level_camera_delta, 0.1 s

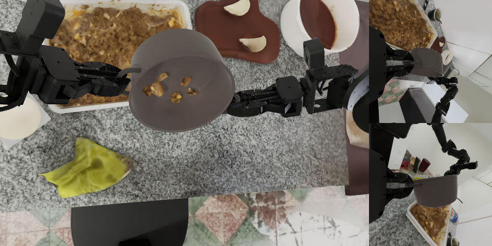R 311 612 110, -87 47 -14, 19 60 78, 10. L 51 565 140, 85 51 11, 39 -47 -79, 10. Camera 852, 30 95 10, 95 -31 0

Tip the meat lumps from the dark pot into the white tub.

R481502545521500503490 L483494536522500500490
